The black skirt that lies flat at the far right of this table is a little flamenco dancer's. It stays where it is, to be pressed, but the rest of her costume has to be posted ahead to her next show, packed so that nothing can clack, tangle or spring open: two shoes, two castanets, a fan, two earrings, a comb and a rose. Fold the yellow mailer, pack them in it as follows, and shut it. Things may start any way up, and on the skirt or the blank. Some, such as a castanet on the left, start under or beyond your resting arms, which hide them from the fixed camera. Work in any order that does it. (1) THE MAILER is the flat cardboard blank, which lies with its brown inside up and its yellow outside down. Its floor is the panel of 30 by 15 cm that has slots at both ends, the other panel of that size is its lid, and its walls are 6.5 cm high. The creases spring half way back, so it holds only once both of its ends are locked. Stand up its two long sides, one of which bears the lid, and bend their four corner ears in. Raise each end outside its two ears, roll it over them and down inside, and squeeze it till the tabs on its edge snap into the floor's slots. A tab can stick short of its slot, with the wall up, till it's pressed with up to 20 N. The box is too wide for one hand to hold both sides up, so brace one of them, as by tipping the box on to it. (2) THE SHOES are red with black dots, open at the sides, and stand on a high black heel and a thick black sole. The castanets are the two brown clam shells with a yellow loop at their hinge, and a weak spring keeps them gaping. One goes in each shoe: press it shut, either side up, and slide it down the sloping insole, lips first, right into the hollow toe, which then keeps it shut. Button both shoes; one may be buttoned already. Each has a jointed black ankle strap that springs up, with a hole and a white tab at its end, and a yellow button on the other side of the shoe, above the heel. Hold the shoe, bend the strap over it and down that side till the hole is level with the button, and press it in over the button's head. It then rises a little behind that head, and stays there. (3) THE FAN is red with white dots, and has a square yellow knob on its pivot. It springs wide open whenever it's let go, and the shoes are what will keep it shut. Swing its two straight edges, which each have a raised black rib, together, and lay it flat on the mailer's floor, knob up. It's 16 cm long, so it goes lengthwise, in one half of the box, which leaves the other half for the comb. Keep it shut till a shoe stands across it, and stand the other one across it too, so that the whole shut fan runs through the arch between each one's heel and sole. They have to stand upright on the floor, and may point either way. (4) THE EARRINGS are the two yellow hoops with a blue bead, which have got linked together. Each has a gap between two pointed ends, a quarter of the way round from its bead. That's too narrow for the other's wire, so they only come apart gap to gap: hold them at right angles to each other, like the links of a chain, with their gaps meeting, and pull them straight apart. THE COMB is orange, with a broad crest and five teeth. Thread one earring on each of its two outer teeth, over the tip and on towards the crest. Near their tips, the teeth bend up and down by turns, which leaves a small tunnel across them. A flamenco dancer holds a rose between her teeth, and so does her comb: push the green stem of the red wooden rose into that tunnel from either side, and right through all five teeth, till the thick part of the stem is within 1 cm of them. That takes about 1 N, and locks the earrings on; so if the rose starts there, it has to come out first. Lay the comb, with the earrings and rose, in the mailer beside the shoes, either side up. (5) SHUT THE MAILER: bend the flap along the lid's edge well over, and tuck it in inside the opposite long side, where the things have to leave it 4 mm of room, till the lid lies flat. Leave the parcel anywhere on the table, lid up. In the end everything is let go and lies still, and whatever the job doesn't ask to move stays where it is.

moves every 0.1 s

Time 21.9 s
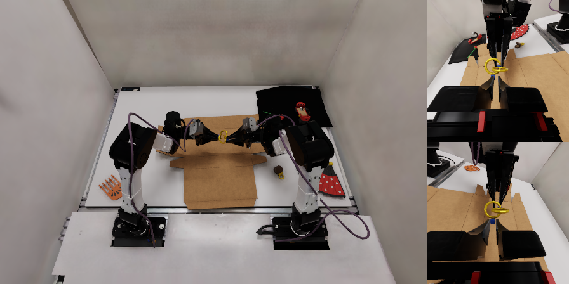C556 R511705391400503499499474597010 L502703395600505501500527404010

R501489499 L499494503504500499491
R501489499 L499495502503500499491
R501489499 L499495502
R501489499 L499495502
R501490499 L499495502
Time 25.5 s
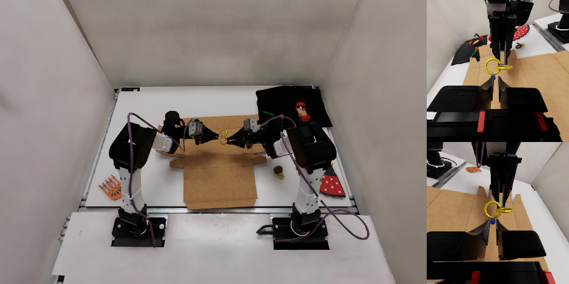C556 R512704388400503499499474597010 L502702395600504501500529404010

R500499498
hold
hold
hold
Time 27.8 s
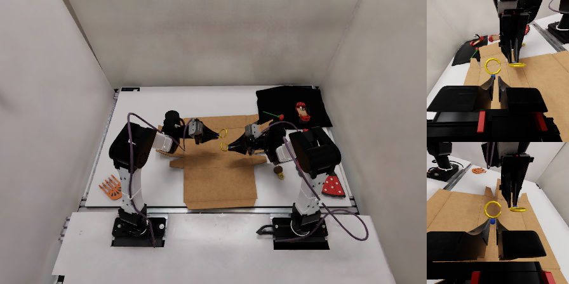C556 R513705381400503498498478598010 L502701395600504501500529404010

R498503497
R498504497
R498504497
R498504497
R498504497
R498504497
R498504497
R498504497
R498503498
R498502498
R499502499
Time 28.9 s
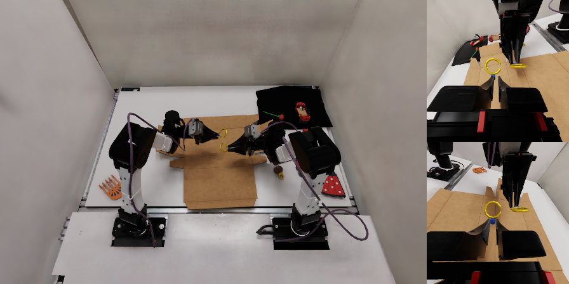C556 R513706380400504497497479598010 L502701395600504501500529404010

hold
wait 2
R512496500501504500491 L499503500494495501491
R523492500501508501491 L498505501488490503491
R534488501502512501491 L497507501482485504491
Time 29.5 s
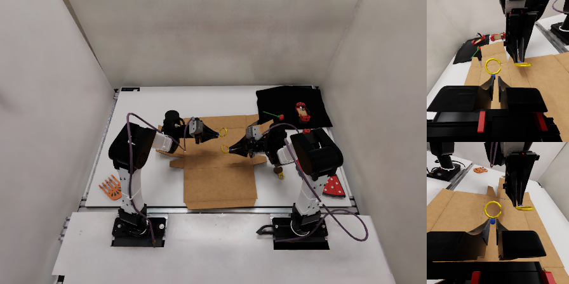C556 R515705378400504500499479598010 L501700397600504506505527404010

R539484506504514501491 L497510498478483505491
R539483508505514501491 L497515495476482505491
R538484506505514501491 L496520495475481506491
R527490505502510501491 L494522496475481506491
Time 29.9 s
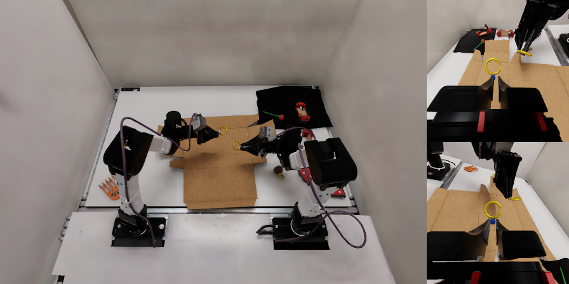C556 R526700379401503512511475596010 L501700397598509519518514403010

R516496504501506500491 L493522497475480506491
R506498504 L493521497477480506491
R503500504 L493522497477480505491
R503500503 L493522496479481505491
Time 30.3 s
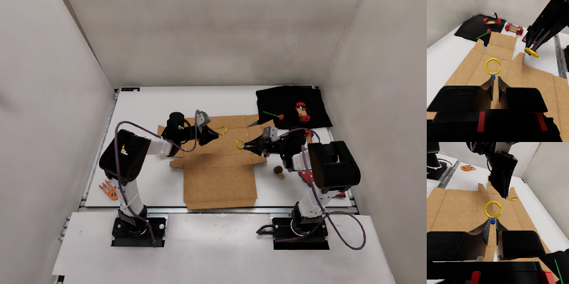C556 R529699379401503516515474595010 L501702397592519534535499406010

R502500503 L492522496479481505491
R503500503 L492522496480481506491
R503500503 L492520496481481505491
R503500504 L492519496483480505491
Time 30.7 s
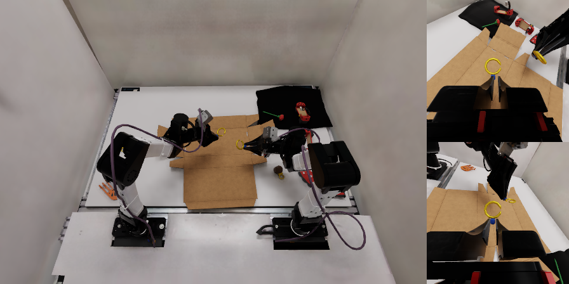C556 R529699379401503516515474595010 L500706397583531546552485416010

R503500503 L492518497484480505491
R502500503 L492516498485480505491
R503500503 L492515498486480505491
R503500503 L493513500487480505491
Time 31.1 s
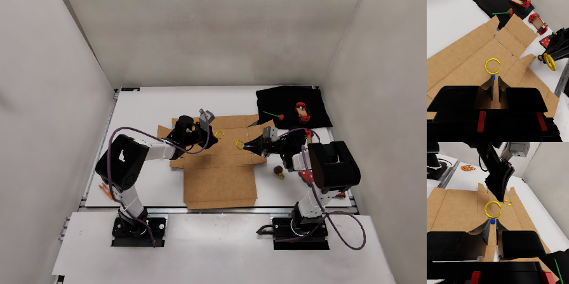C556 R529699379401503516515474595010 L498710395572542555567479429010

R503500504 L494510502489480505491
R503500503 L495506504491480504491
R503500503 L495503505492480504491
R503500503 L495503505493480504491
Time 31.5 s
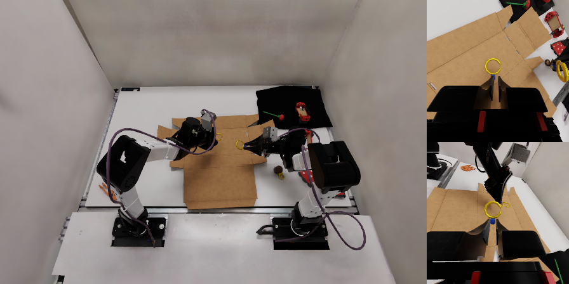C556 R529699379401503516515474595010 L498713395559552561579477443010

R502500503 L495503505494480505491
R502500503 L495504504495480505491
R502500503 L494506504495480506491
R502500503 L493508504495480506491
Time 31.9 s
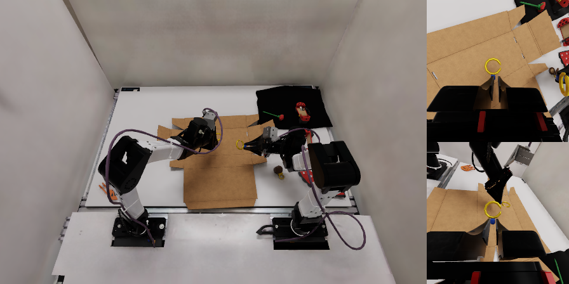C556 R529699379401503516515474595010 L498713395546558567588480457010

R502500503 L493510504495479507491
R502500503 L492513504496479508491
R502500503 L492518502496480509491
R502500503 L490522501496480510491
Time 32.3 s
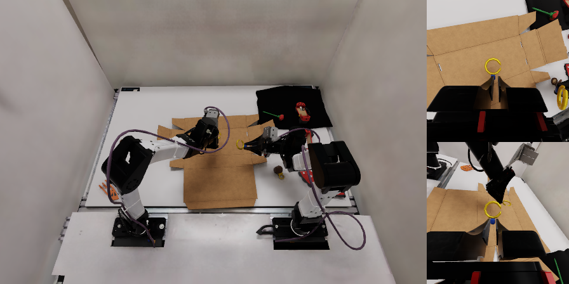C556 R529699379401503517515474595010 L498713395531561572595485472010

R501500502 L489522501497480511491
L490520502499480511491
L490518503500480512491
L489518502501480512491
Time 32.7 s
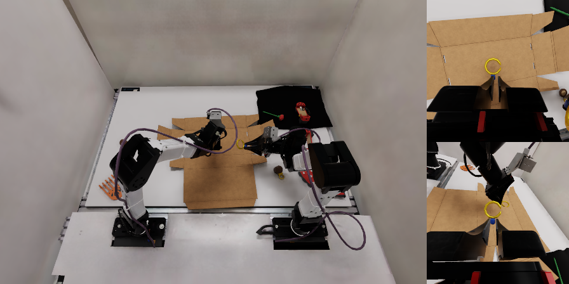C556 R530699379402503517516474595010 L498715395515564576599493487010

L488518502502480513491
L491524502500486510491
L494528502499491508491
L496529502498494505491
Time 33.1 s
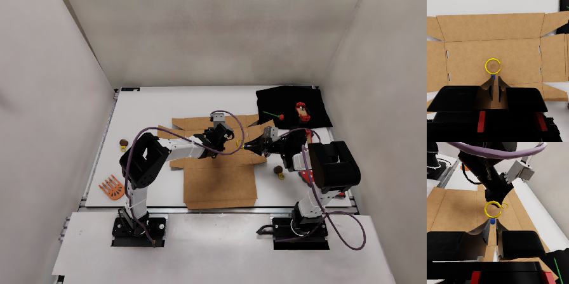C556 R530699379402503517516474595010 L498719395503564577600500496010

L497524502498496504491
L499520503499497502491
L500517504499497502491
L502518503
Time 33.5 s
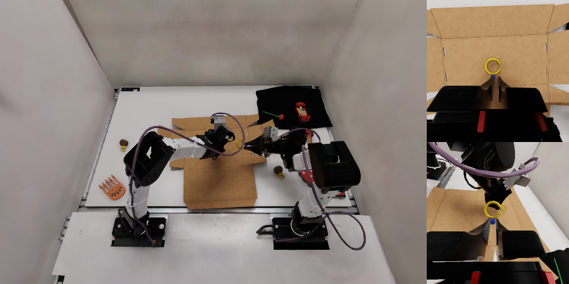C556 R530699379402503517516474595010 L498723395501566575600502497010

L503519504499498501491
L502519503
L502519503499499501491
L503516503
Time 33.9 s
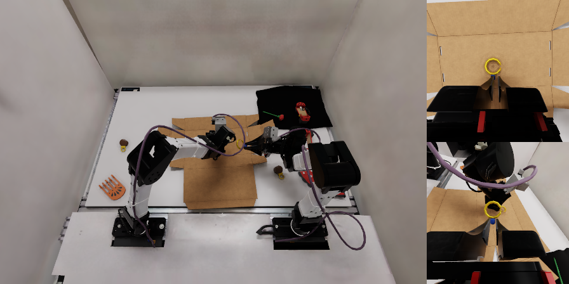C556 R530699379402503517516474595010 L498725396500567574600503497010

L504513504
L504511504
L504509504
L503510503
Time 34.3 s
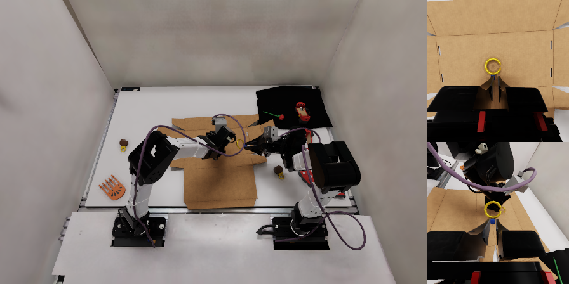C556 R530699379402503517516474595010 L498726396500567574600504497010

L503510503
L503510503
L503510503
L503510503
L503510503
L502509502
L501505502
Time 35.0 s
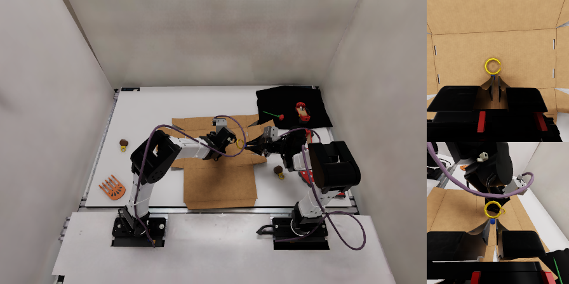C556 R530699379402503517516474595010 L499729396499567574600504497010

hold
hold
hold
L500501500500499499514
L500501500500499499506
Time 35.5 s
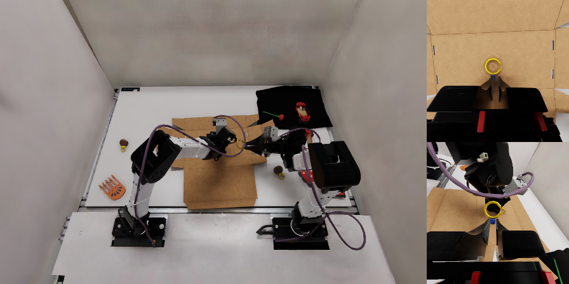C556 R530699379402503517516474595010 L499729396500567574600503498015

L500501500500499500505
hold
hold
hold
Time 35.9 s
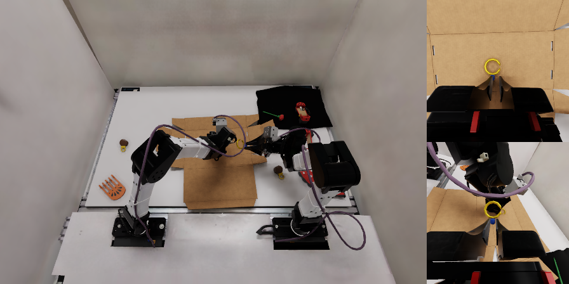C556 R530699379402503517516474595010 L499729397500567575600502498016

hold
L498501499499500501514
L498501499499500501514
L498501499499500501511
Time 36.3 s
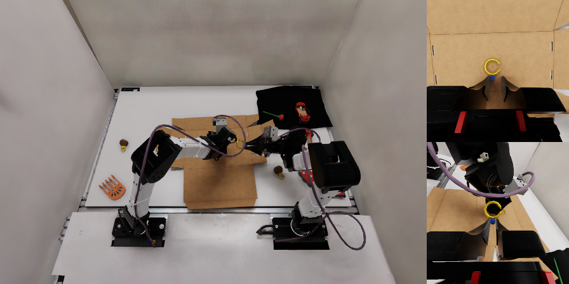C556 R530699379402503517516474595010 L499729397500567575600502498029

L498501499
L498501499
L498501499
L498485498502500498500
L498469497504500495500
L493451495507500492500
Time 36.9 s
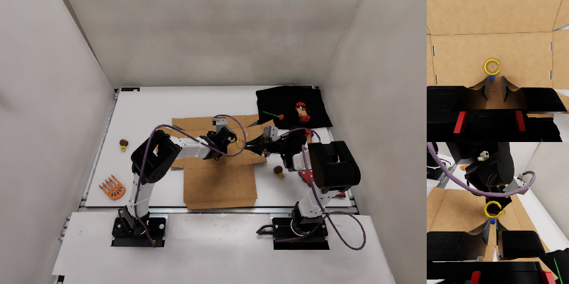C556 R530699379402503517516474595010 L499728397500567575600502498030

L489435493509500489500
L475432488510499489500
L464439484508498490500
L452463484503497496500
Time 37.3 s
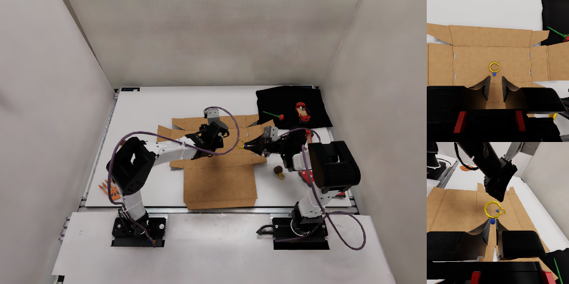C556 R530699379402503517516474595010 L494706394507557582599490499030

L447481486499497500500
L460497489497499502500
L460507486494500504500
L459508485494501505500
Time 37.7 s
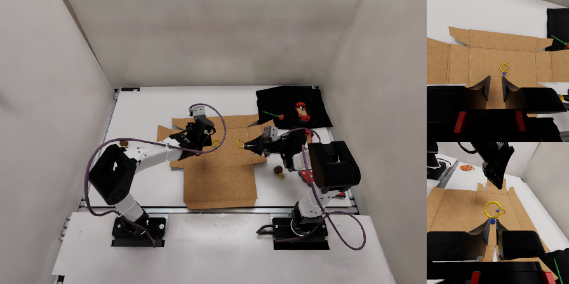C556 R530699379402503517516474595010 L484702393504557582599488503030

L459506485494501504500
L455502486495499503500
L455501485495499503500
L459504485495500503500
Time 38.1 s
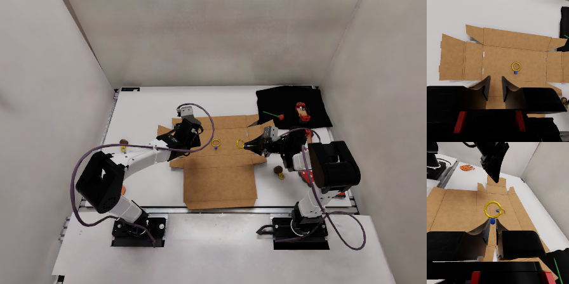C556 R530699379402503517516474595010 L470702391499561579599491508030

L456506484495499503500
L456507483495498503500
L460508484495499503500
L459507483495498502500
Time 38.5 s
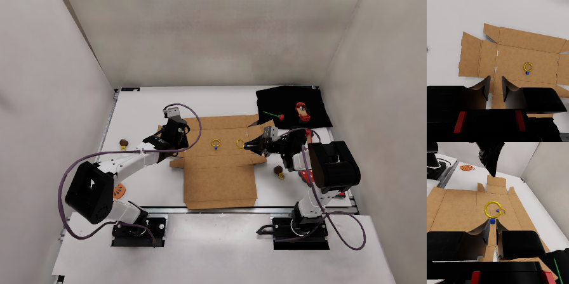C556 R530699379402503517516474595010 L457702389494563578599493513030

L458507482495498502500
L463508482495498502500
L462508480495498501500
L462508479495498501500
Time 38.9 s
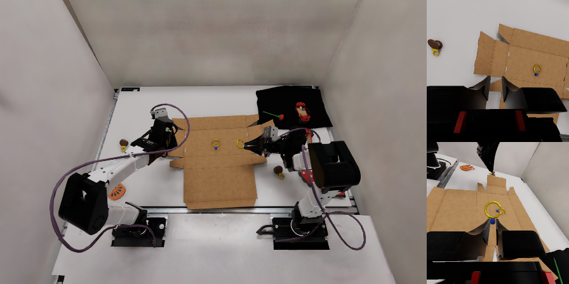C556 R530699379402503517516474595010 L447701387490564576598494519030

L468510481495498501500
L466509479495498501500
L466509477495498501500
L460511472494496501507
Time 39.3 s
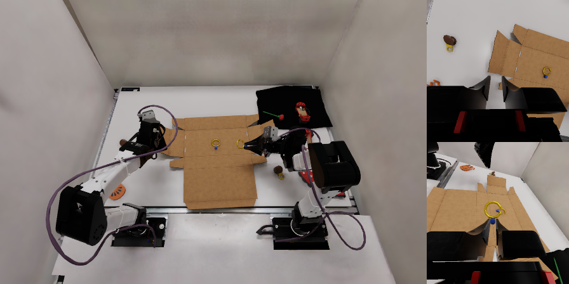C556 R530699379402503517516474595010 L434701382484566573596494527031

L458510469494495500507
L465510471495497500505
L468512468495497500514
L469514465495497500514
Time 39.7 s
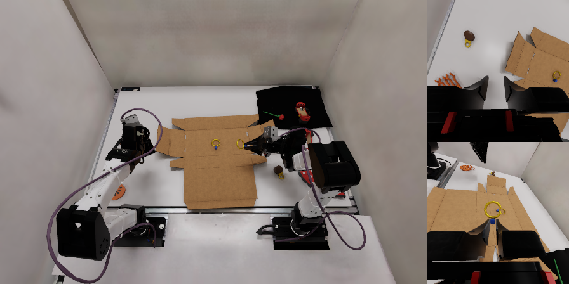C556 R530699379402503517516474595010 L422701376477567571593494536045

L468514463496496499510
L477513470496498499500
L481513468497498499514
L484513466499498500514
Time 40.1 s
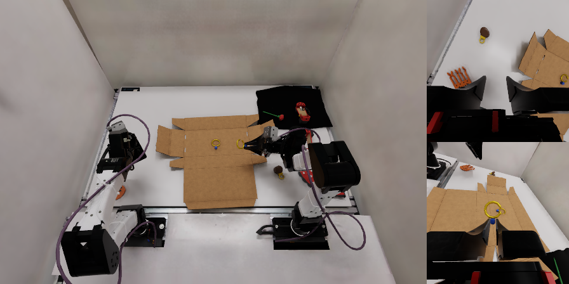C556 R530699379402503517516474595010 L412700368472567569590494543058

L479515460500496500510
L477513457502493501514
L478514458503492501514
L481516460502493501510
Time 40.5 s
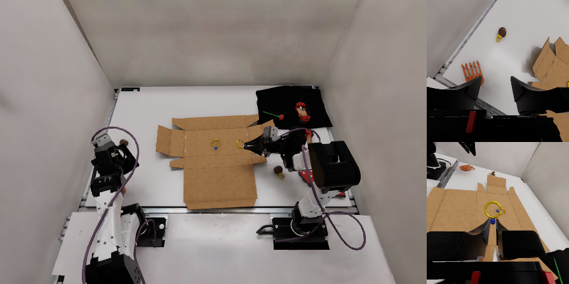C556 R530699379402503517516474595010 L403700356460561569583492555076

L482522462498492500510
L482526465494491498510
L487534473494492497507
L491537479496494498500
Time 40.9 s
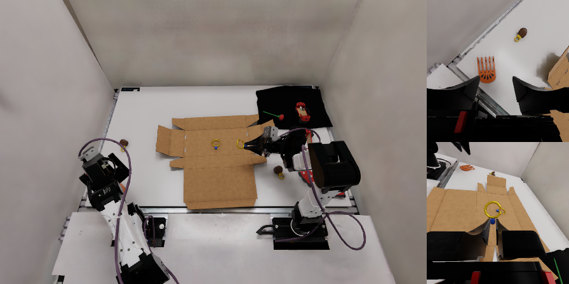C556 R530699379402503517516474595010 L395704345450561561573493568086

L496536488494497495500
L496532494491499493500
L495527499489499491500
L497520501493501494500
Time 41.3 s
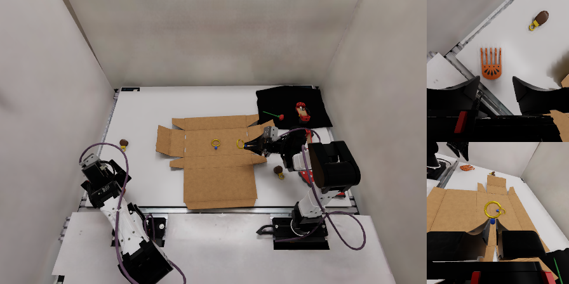C556 R530699379402503517516474595010 L394714341453573550569495572086

L495511504497501496500
L493505505500500499500
L493505506499500498500
L494507506498501497500
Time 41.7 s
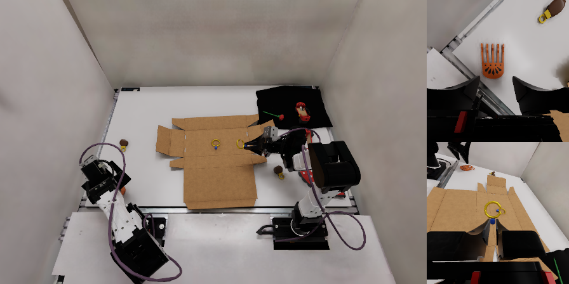C556 R530699379402503517516474595010 L394717340456577545568496574086

L493505506498500498500
L491502506499500499500
L491498508
L492496508503500501500
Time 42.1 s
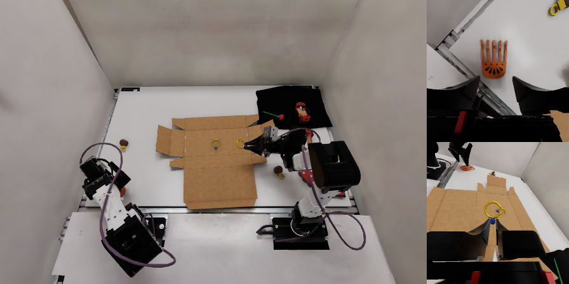C556 R530699379402503517516474595010 L393721340460583539567497575086

L493494508504501502500
L494494508504501502500
L495494508505501503500
L495494507505502503500
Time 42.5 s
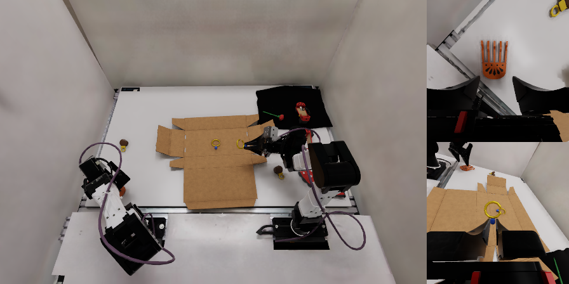C556 R530699379402503517516474595010 L393721340460583538566497575086

L495494507505502503500
L496496506504502502500
L496496506504502502500
L496496506504502502500
L496496506504502502500
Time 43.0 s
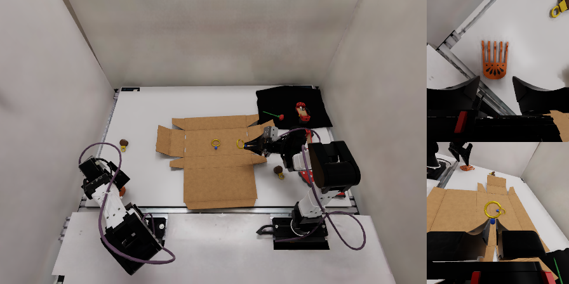C556 R530699379402503517516474595010 L392721340460583538566497575086

L497496507504502502500
L497495507504502502500
L497496507504502502500
L497496507504502502500
L497496507504502502500
L497495507504502502500
L497502508499502497500
L498509509493502492500
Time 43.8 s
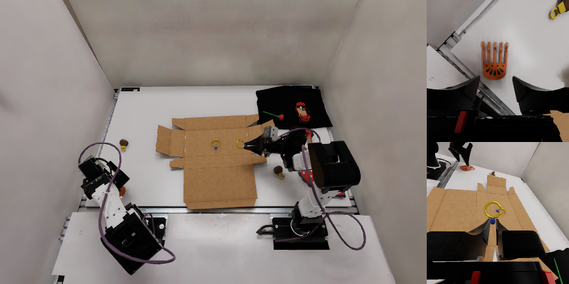C556 R530699379402503517516474595010 L392721340460584537566497575086

L497515509489502489500
L499518508489501488500
L499514507492501491500
L499508507496501494500
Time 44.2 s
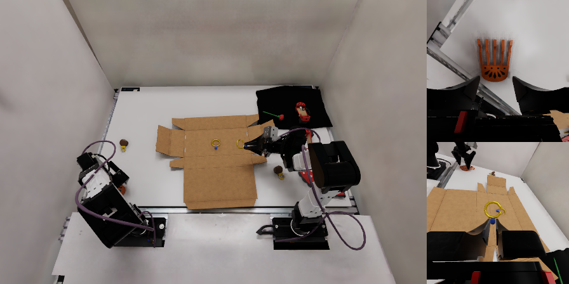C556 R530699379402503517516474595010 L392727341473593524566500575086

L498507507497501496500
L500508505497501496500
L501508504496501495500
L501508504496501495500
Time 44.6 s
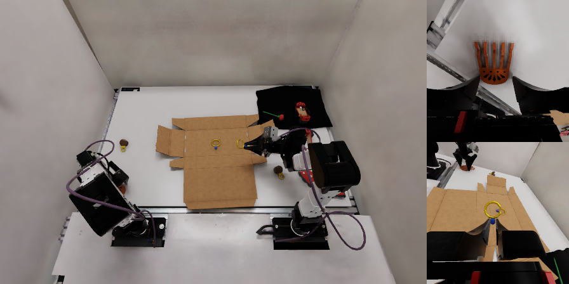C556 R530699379402503517516474595010 L391729342478596518566501575086

L501506504497501496500
L502504503499501497500
L503503502
L504503501
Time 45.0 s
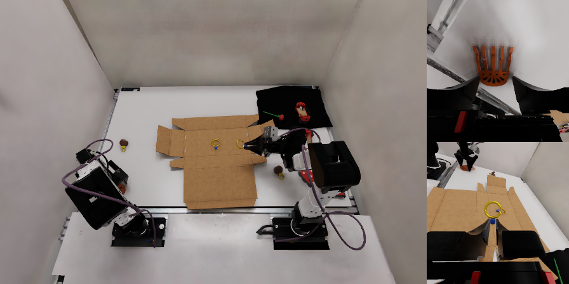C556 R530699379402503517516474595010 L391730343480596517566501575086

L504502500
L504502500
L504503500
L504503500
L504502500
L504502500
L504502500
L504502500
L504502500
L503502500
L503502500
L503502500
L503502500
L503502500
L503502500
L503502499
L502502499
L502502498
L502502498
L502502498
L502502498
L502502498
L502502498
L502502498
L502502498
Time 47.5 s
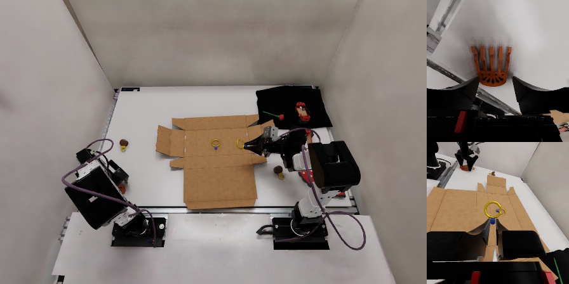C556 R530699379402503517516474595010 L391730343480596517567500575086

L502502498499500500460
L501502498499499500460
L501502497499499500460
L501502496499499500460
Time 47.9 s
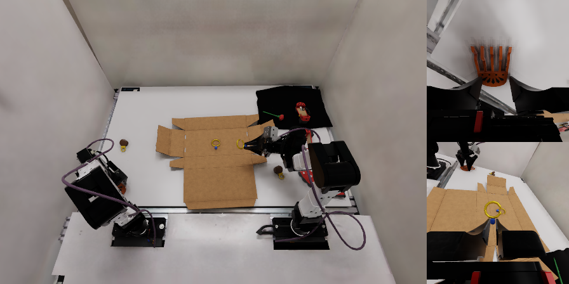C556 R530699379402503517516474595010 L391730344480596518567500574069

L501502496499499500460
L501502496499499500460
L501502496
L501502496
L501502496
L501502497
L501502497
L501502497
L501502497
L501502497
L501502497
L501502497
L501502497
L501502497
L501502497
R498499499 L504487498504501503490
R496497498499500500491 L507472499508503507490
